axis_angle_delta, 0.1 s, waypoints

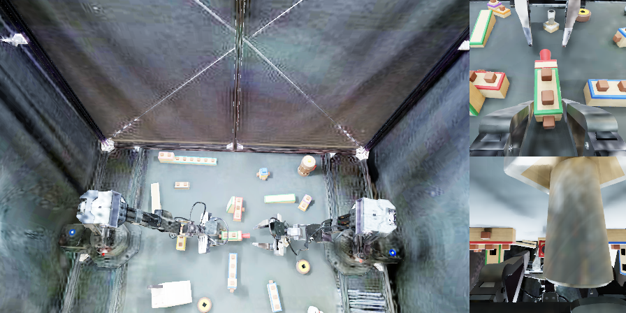R 27 -98 56, 1 91 -42, -100 1 0, 52. L 25 29 41, 1 -82 -57, -100 -1 0, 31. Camera -220 6 1246, 44 0 -90, 3 -100 2

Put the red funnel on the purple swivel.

right position: 0.1 -0.4 0.2; rotation: 0.85 -0.33 0.40 0.2; gripper: 5.1
left position: -0.2 0.3 -0.7; rotation: 0.67 -0.53 -0.52 0.5; gripper: 0.0
